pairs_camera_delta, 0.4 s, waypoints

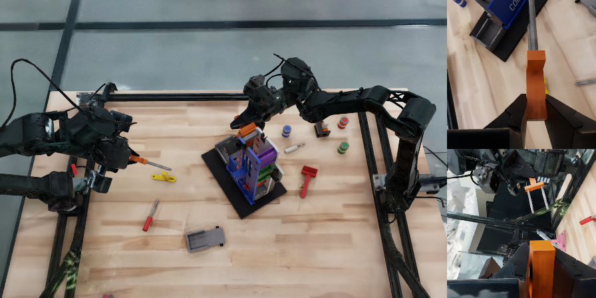R 31 -61 922, -86 47 -20, -6 30 95, 12. L -222 22 899, 58 21 79, -31 95 -3, 13. Camera 1041, -1 -43 -90

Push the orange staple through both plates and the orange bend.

R: position x=+3 y=+5 z=+0 rotation rx=-2.7 ry=+1.7 rz=-0.3 grip=-12 | L: position x=+0 y=+1 z=+0 rotation rx=+0.0 ry=+0.1 rz=+0.1 grip=-13
